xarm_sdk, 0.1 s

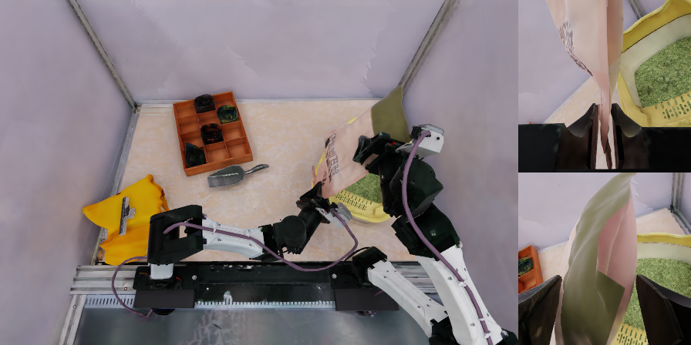R 243 -287 394, 99 -13 -6, -14 -94 -31, 74. L 198 -172 246, 80 -59 10, -44 -70 -56, 11. Camera -166 -16 970, 50 3 -87, 0 -100 -3
right.set_servo_cartesian([242.7, -287.0, 394.0, -101.7, -71.3, -86.2])
right.set_gripper_position(706)
left.set_servo_cartesian([198.0, -171.5, 246.4, -79.5, -55.0, -135.2])
left.set_gripper_position(102)

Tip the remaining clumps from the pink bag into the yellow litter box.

right.set_servo_cartesian([241.2, -226.9, 356.6, -112.5, -51.4, -69.2])
right.set_gripper_position(315)
left.set_servo_cartesian([170.8, -101.3, 242.6, -98.2, -46.1, -121.4])
left.set_gripper_position(0)
